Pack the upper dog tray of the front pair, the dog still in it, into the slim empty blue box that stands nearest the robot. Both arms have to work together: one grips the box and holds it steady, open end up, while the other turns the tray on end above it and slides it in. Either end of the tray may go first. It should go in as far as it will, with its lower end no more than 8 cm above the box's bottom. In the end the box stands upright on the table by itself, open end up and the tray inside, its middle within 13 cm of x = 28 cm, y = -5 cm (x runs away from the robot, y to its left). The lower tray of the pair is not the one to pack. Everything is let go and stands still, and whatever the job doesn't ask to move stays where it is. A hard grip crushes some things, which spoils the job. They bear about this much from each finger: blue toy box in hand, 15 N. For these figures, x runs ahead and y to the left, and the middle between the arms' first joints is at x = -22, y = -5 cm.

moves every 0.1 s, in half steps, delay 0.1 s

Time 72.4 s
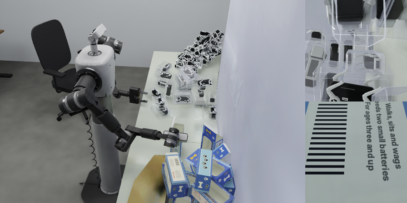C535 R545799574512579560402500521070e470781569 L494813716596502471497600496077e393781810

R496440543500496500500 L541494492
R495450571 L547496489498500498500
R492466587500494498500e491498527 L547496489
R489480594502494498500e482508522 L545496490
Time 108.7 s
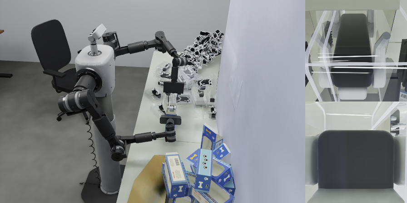C535 R540804643509538592400500510068e452795558 L542780652495594466599501489054e520698757

L500504500
L500506500
L498506500
L498506500
L500506500
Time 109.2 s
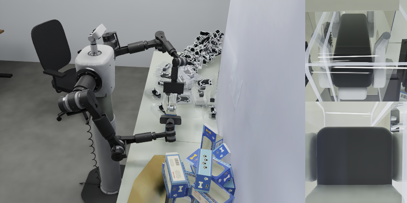C535 R540804643509538592400500510068e452795558 L542780652496594466599500489054e520697757

L500504500
L498504500
L498506500
L500506500
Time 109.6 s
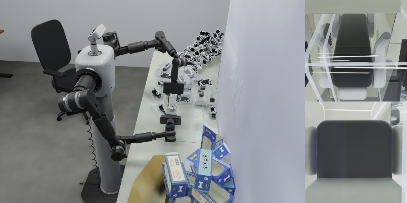C535 R540804643509538592400500510068e452795558 L542781652496594466599500489054e520698757

hold
L498504500
L498504500
L498504500
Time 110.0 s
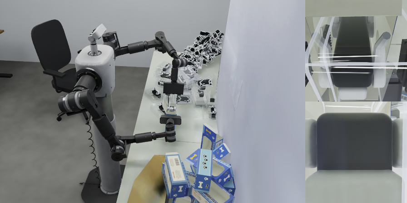C535 R540804643509538592400500510068e452795558 L542782652496594466599500489054e520698757

L498506500
L500506502
L500506502
L498504500
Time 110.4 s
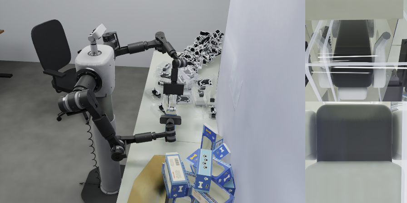C535 R540804643509538592400500510068e452795558 L542783652496594466599500489054e520699757

L498504500
L500506500
L500506500
L498506500
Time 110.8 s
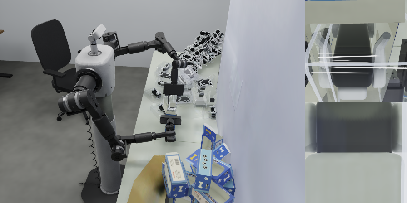C535 R540804643509538592400500510068e452795558 L542784652496594466599500489054e520699757

L498506500
L498504500
L500504500
L500506500
